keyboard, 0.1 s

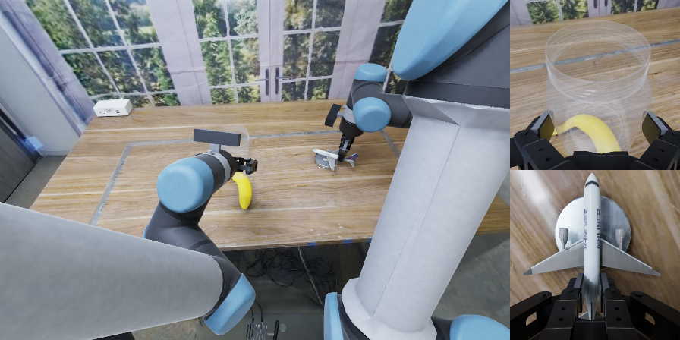R 297 565 606, 0 100 0, 45 0 89, 14. L -62 437 456, 16 58 80, 98 0 -20, 85. Camera 616, 0 72 69, 100 1 0

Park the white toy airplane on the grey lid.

R> x14
